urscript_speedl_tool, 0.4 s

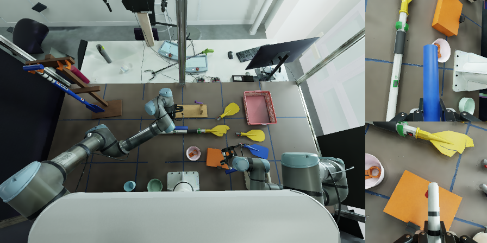R 325 1106 62, 4 99 13, 95 -8 29, 22. L -78 1041 296, 10 86 -49, 12 -50 -86, 29. Camera 1276, -1 95 32, 100 1 0

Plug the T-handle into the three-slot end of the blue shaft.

speedl(in_tool([0.231, 0.027, -0.003, -0.30, 0.63, -1.33]), a=5) # right
rq_move(254) # right
speedl(in_tool([0.059, 0.003, 0.004, -0.02, -0.01, 0.00]), a=5) # left
rq_move(255) # left
